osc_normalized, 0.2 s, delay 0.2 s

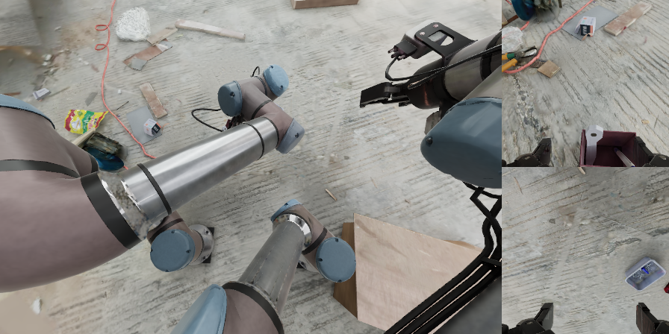R 378 -298 429, 49 -1 -87, -2 100 -2, 87. L 476 121 173, 9 55 -83, 98 -19 -2, 88. Camera 79 -3 754, 34 4 -94, 5 -100 -2

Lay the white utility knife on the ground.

[0.000, 0.000, 0.000, 0.000, 0.000, 0.000, -0.99, 0.016, 0.021, -0.039, -0.001, 0.015, -0.003, 0.04]
